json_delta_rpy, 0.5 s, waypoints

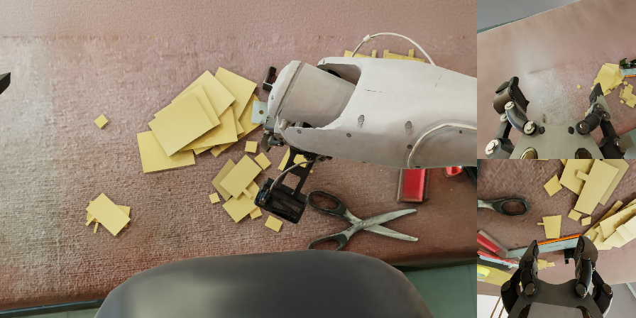R 384 -92 56, 2 1 -100, 45 89 2, 72. L 459 344 262, 81 -21 -55, -27 -96 -2, 121. Camera 184 3 928, 21 -1 -98, -3 -100 0

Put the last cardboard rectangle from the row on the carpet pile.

{"right": {"position": {"x": -3.0, "y": -10.8, "z": -0.5}, "rotation": {"roll": -0.3, "pitch": 0.5, "yaw": -0.2}, "grip": 0.57}}
